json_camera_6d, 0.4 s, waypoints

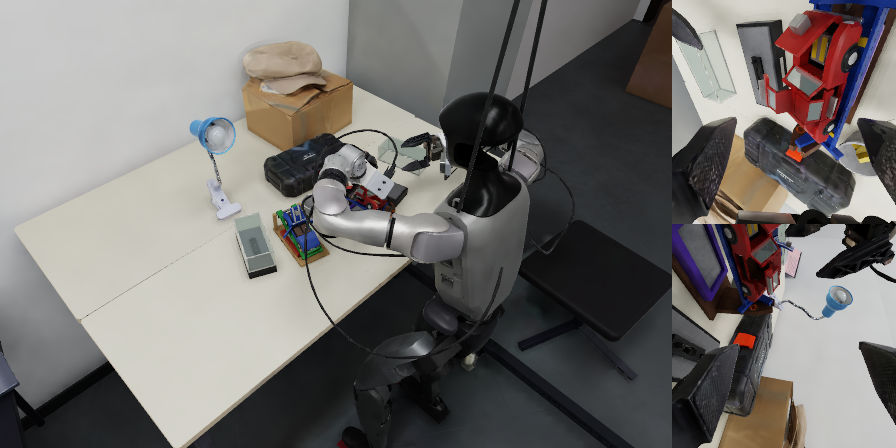R 183 -177 1326, -94 32 -9, -13 -60 -79, 82. L 70 -103 1263, 23 24 94, -57 82 -7, 82. Camera 961, 0 -71 -71
{"right": {"position": [0.183, -0.177, 1.326], "rotation": [0.308, 0.737, -0.602, -0.126, -0.595, -0.793], "gripper": 0.082}, "left": {"position": [0.070, -0.103, 1.263], "rotation": [0.791, 0.519, -0.324, -0.566, 0.821, -0.067], "gripper": 0.082}}

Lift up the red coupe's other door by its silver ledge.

{"right": {"position": [0.183, -0.177, 1.326], "rotation": [0.307, 0.736, -0.603, -0.126, -0.596, -0.793], "gripper": 0.082}, "left": {"position": [0.068, -0.106, 1.263], "rotation": [0.798, 0.516, -0.312, -0.560, 0.825, -0.067], "gripper": 0.082}}
